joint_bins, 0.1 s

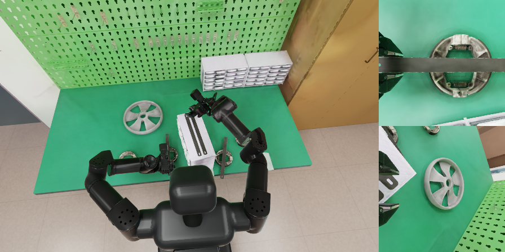R joints -72 -20 66 -57 -47 43 36, 664 -22 253, 34 65 -68, 86 -51 -7, 45. L joints -78 45 -118 -111 142 6 55, 372 128 43, 17 -6 -98, 5 -100 7, 23. Camera -119 5 1371, 52 -2 -85, -6 -100 -2

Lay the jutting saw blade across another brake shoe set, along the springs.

128 128 128 128 128 128 128 108 128 128 128 128 128 128 128 0
